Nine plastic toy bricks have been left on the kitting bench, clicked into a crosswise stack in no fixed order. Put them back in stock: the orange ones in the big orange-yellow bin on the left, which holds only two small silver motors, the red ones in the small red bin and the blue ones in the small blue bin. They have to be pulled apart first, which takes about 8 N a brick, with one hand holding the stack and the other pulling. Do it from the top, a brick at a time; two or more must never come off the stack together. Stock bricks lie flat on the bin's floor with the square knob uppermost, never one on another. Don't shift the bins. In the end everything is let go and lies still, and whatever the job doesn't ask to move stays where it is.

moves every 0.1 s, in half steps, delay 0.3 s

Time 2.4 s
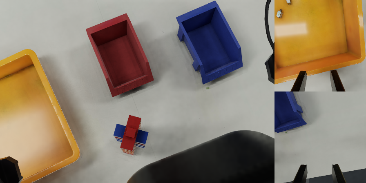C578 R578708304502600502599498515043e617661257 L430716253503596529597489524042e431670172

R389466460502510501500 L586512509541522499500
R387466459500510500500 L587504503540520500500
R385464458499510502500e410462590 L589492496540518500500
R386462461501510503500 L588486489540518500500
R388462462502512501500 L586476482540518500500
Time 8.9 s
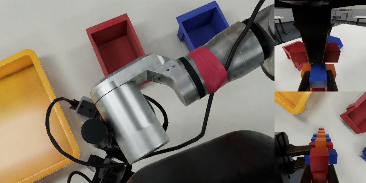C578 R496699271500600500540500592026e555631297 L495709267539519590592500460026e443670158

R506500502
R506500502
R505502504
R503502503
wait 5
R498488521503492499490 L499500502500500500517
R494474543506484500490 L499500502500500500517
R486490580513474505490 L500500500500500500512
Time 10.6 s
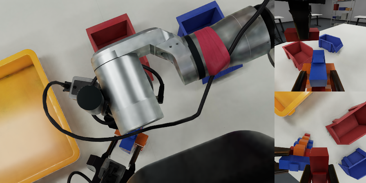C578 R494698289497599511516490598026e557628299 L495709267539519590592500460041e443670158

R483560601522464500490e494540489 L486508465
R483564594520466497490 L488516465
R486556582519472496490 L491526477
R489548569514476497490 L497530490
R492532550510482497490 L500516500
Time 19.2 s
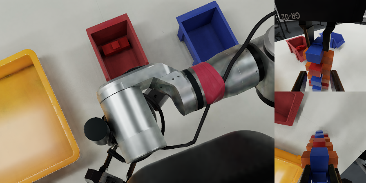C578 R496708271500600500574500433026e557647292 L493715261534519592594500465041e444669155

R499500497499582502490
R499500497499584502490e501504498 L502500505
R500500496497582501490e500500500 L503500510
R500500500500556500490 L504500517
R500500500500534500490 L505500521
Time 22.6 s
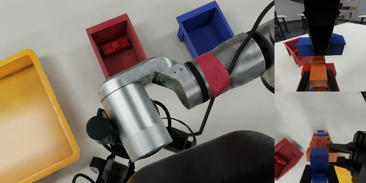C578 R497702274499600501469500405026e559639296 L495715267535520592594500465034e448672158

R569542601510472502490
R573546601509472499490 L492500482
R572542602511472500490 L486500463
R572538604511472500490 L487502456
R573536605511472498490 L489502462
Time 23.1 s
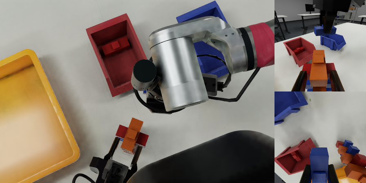C578 R512706298495599508497508400026e579634299 L495715266535519592594500465041e447672158

R572540602511472498490e547510484 L495500479
R571544600511472498490e536518484 L501500492
R562540586509478499490
R552530576507482498490
R538522553505486498490
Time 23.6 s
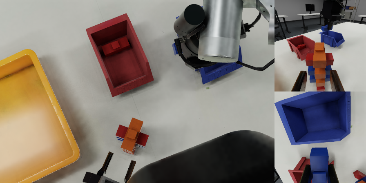C578 R529716325491598517528519406026e593633296 L492715259534520592594500465041e443667154

R529516537505492498490
R515508516
R507504503
hold
hold
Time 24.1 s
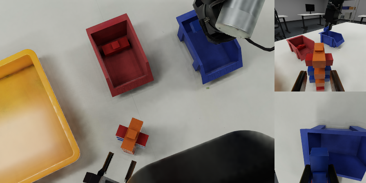C578 R539721340489597522542524412026e596634295 L492715259535520592594500465041e443667154

hold
R501528498
R503552499
R501572496
R501578498
R500568496
R501556496
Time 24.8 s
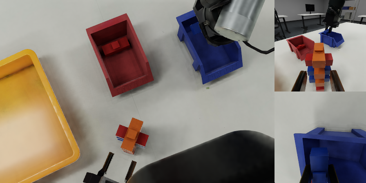C578 R540729341489597522541525412026e594638294 L492715259535520592594500465041e443667154

R500536500
R501524498
R500514500
R501510498e498514493
R500504500500500500514
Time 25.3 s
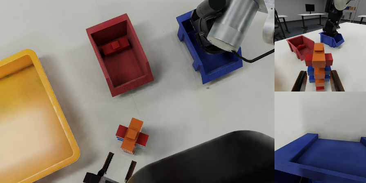C578 R540742341489597522541524412026e589646292 L492715259535520592594500465041e443667154

R500502500499500502507
hold
hold
hold
hold
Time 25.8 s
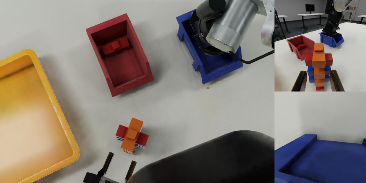C578 R540744340489597522542524413034e589648291 L492715259535520592594500465041e443667154

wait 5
R499482502 L498492499496500499500
R499464504 L496484499492502499500
R497436503 L493478502487504499500
R496418500 L490472503485506501500
R487416484504478506509 L488466508481510499500
R477420465508458514509 L488464515477510500500
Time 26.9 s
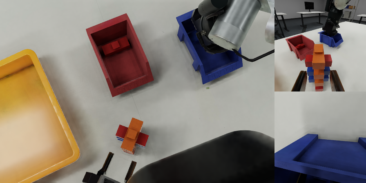C578 R541739340489597521542524412033e591645292 L492713259536523590593497463041e443666153

R473444441514440520505 L487468529473512503500
R475468426519428522500e570484467 L488474543470512501500
R477490414524426522500e564496460 L491478557470512506500
R476496416529430524500 L494486560470512510500
R475502413534434524500 L498490555470508516500
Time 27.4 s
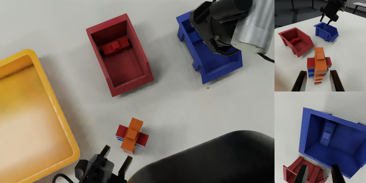C578 R535721331470593522567537435041e605634290 L490706262545544578589488456041e443666154

R473506413538438523500 L504490546471506521500
R468508409545442522500 L511486532470504523500
R468506409552446522500 L512488519468502527500
R469502402556452521500 L516486508468502528500
R475504403557460520500 L517486500466500528500
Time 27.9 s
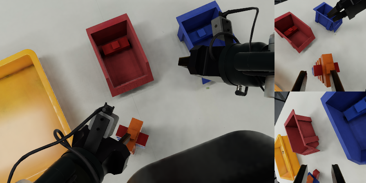C578 R528720311438575522577563503041e617636279 L489705273542572555588484455041e443678180

R476504401559466518500 L518488498466498528500
R477504403565470516500 L520490499466498528500e450432654
R471504408566476512500 L520490499469498525500e422398661
R464504416569482511500 L498494506472498530500e452392642
R457500432558488509500 L502492507476500523500
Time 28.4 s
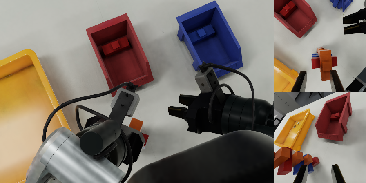C578 R520720287416548526551552569041e624655253 L494704272521594526592491461041e448679211

R455500449550494508500e440540400 L506494507481500516500
R463498469538496506500 L507496503487498512500
R474500479522500504500 L505496504491498507500e505462536
R488498493512500502500 L501496503e498476521
R496500499 L496496505
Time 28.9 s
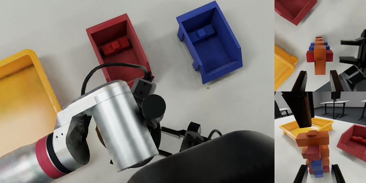C578 R510721269409524533535506593041e614669220 L496704271502600503594499465041e440660239

L500500500
hold
hold
hold
R486498508 L502518501
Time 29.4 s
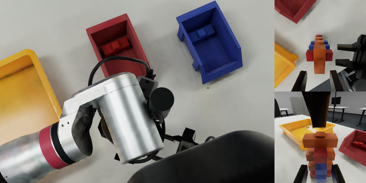C578 R508721267408520535535500594041e609671216 L497703271500600500594500465041e441656242

R473498515500498500500 L505540498
R469496514 L504546495
R473498509 L501540496e489484506
R481500504 L499528497e485470516
R487498501 L493516502
R491500501 L497508501
R493500502 L500506500
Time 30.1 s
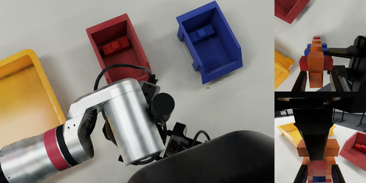C578 R503721270408520534535500594041e607674220 L498712271501600499594499465041e440656242

R496500500500500500468 L500504500500500500468e496480511
R496500499500500500468 L500502500500500500468e496480511
R499500497500500500482 L496498505501500503481
R499500497500500500484 L497500503501500503483
R501500498500498500484 L499500502502500501483
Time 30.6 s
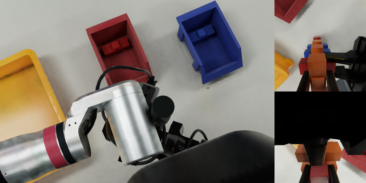C578 R501721271408520534535500594027e606674220 L498714271501600499594499465027e439653244

R501500498500498500484 L499500502500500500483
L497498501
L497496501
L499492502
L499488502e492472514
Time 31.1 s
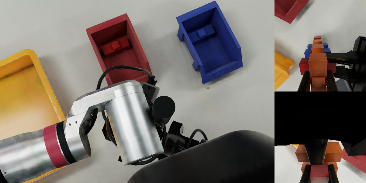C578 R501721271408520534534499594026e606674221 L498714271500600499594500465026e438652244

L499482502e491464518
R502504501 L500478504
L502484501
L504490495
L501494496e497484507
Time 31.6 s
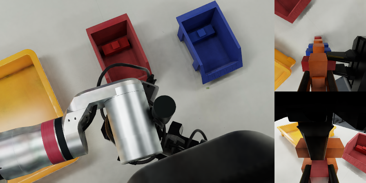C578 R501721270408520534534500594026e606674221 L497711271500600500594500465026e437648247

L501498496e497486507
L501500496
L505502493
L505502493
L502502494
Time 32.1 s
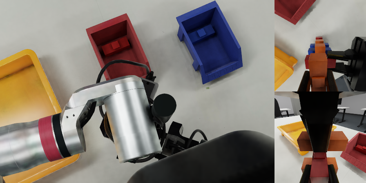C578 R501721270408520534534500594026e606674221 L497709272499600500594501465026e437645248

hold
hold
hold
hold
R500500500500500500517 L475488499500490500490
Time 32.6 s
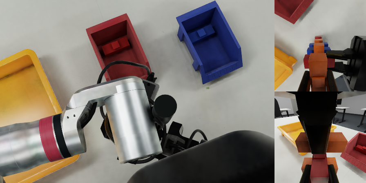C578 R501721270408520534534500594026e606674221 L497709271500600500594500465026e436645247

R500500500500500500517 L449476500500480500490
R500500500500500500512 L409498504502464501490
L383522503500454500490
L370540498497452501490
L374546499500452500490
R517500494 L372548498499450502490
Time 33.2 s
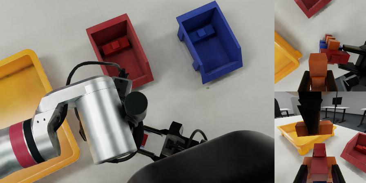C578 R501721270408520534534500594041e607674220 L484708271500600500599500484026e427643241

R537500486 L372546498499450502490
R542500484 L376550500499452502490
R537500486 L379558497499454502490
R520500493 L424578497500470500490
R505500498 L465594495498488499490e520554486
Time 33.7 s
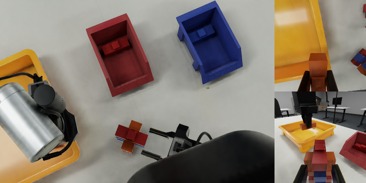C578 R506721269408520533534500594041e609673219 L451720272500600500596500528026e412642224

L496586494e529556496
L500572496
L500546500
L501530496
L500516500
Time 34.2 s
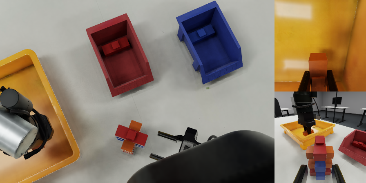C578 R509721267408520533534500594041e611671216 L437740272500600500589500545026e413649218

L501512498
L500506500500500500514
L501502498500500500513
L498502499499500502509
hold
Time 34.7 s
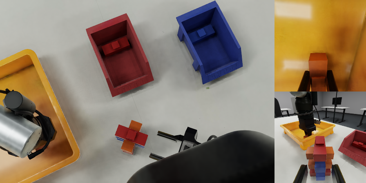C578 R509721267408520534534499594041e611671216 L438746272500600500589500545027e416653219

hold
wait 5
R502494501498500495500 L500482500
R504488500494500489500 L500464500
R503478497491496484500 L499440504503500499505
R501472496491494479500 L501424503503500499505
